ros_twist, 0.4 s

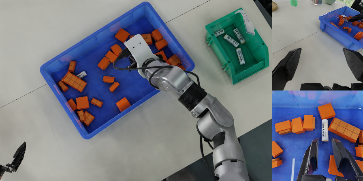R 445 -131 29, 68 9 -73, 18 -98 4, 23. L 353 270 111, 65 -64 -41, -63 -75 18, 82. Camera 150 7 1017, 19 -9 -98, -43 -90 0

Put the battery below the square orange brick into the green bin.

right_twist: {linear: {x: 0.019, y: 0.003, z: -0.019}, angular: {x: 0.00, y: 0.00, z: 0.00}}
right_gripper: {position: 0.022}
left_twist: {linear: {x: 0.000, y: 0.000, z: 0.000}, angular: {x: 0.00, y: 0.00, z: 0.00}}
left_gripper: {position: 0.082}
